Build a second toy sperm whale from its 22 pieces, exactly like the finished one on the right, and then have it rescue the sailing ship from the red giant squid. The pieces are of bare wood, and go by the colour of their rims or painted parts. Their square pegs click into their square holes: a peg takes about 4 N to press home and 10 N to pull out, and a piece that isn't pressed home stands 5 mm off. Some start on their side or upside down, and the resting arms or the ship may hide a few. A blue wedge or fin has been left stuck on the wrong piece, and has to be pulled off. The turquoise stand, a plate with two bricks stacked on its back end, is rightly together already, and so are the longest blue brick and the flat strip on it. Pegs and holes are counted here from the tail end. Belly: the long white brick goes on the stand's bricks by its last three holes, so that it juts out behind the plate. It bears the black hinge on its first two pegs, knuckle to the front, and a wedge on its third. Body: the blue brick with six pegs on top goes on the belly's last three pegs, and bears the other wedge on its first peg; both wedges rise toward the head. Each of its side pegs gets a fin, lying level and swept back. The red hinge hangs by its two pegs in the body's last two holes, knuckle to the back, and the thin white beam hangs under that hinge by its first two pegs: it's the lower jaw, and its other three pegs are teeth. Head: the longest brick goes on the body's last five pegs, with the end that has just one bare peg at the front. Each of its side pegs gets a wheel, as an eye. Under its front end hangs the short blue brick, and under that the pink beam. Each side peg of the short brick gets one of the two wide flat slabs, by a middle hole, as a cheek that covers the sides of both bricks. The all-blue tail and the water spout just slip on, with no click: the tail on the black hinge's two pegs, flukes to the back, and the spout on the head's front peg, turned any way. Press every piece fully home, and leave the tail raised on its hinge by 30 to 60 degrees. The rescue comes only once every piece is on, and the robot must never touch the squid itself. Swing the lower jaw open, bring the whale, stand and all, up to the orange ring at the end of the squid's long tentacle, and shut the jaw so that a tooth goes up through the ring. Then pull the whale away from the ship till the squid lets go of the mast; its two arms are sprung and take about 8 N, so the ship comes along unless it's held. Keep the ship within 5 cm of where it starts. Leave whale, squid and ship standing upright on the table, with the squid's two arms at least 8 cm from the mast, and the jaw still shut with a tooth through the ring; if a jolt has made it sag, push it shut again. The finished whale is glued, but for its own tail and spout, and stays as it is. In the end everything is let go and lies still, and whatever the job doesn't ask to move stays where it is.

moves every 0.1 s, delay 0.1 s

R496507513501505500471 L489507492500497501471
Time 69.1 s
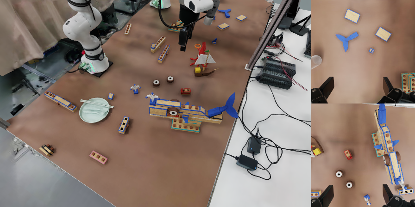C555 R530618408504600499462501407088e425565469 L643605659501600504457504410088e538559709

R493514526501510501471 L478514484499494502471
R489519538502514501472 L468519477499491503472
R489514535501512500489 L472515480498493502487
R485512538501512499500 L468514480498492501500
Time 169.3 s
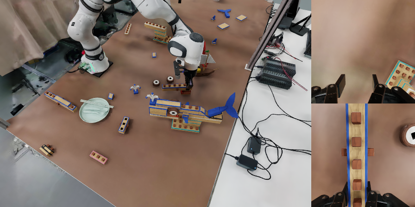C555 R546710427501600499495501600032e452584475 L543665618500600501498501400052e521555727

R498499501
R498499501
R498499501
R498499501
R498499501
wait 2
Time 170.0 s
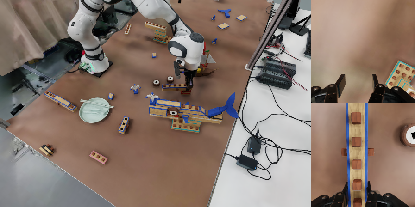C555 R546710427501600499495501600032e452585475 L543665618500600501498501400052e521555727

hold
hold
R499499500500499501490
R498500500
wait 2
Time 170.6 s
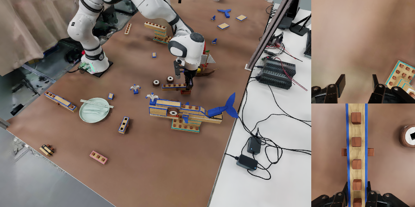C555 R545710428500600500494500600032e452585475 L543665618500600501498501400052e521555727

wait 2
R499503498
R498506498
R498507497
R498507497
R499507498
R500506498
R500505499
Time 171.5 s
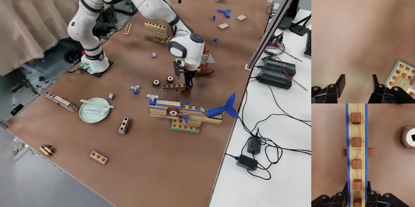C555 R545711427500600500494500600032e452585475 L543665618500600501498501400052e521555727

R500504499
R500504498
R501504498
R501503498
R502502499
R502501499
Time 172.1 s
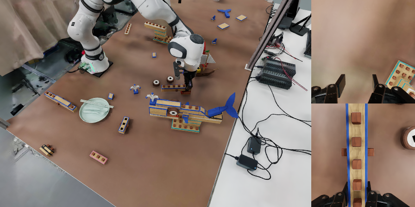C555 R545712427499600500494500600032e452585475 L543665618500600501498501400052e521555727

hold
hold
hold
hold
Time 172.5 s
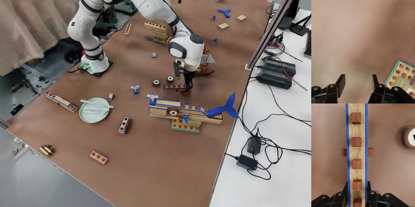C555 R545712427500600499494501600032e452585475 L543665618500600501498501400052e521555727

hold
R501503500
R501504500
R501504500
R501504500
R501504500
R501504500
R501504500
R501504500
R501504500
R501504500
R501502501
R501500502
R501501503
R500501504
R499501504
R498502504
R498502504e502501507
R498502504e502501507
R498502504
R498502504
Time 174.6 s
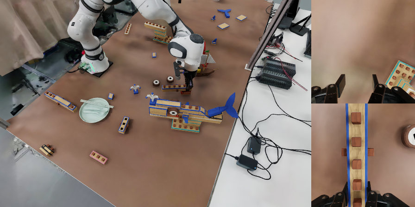C555 R545712427500600499493501600032e452585475 L543665618500600501498501400052e521555727

R498502504
R498502504
R497502503
R497502503
